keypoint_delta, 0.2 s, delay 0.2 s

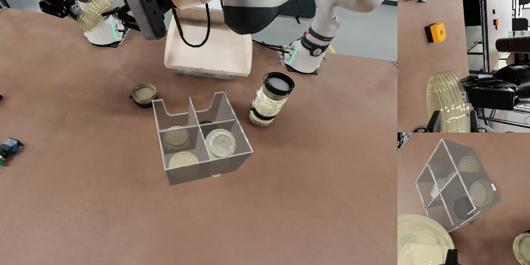R -253 231 472, 70 67 -24, -63 74 22, 0. L -184 180 449, -88 38 30, -36 -93 12, 33. Camera 567, 7 81 58, 100 -9 0

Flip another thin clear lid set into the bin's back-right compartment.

R500500500515482495485518505 L500500500512530496488470504
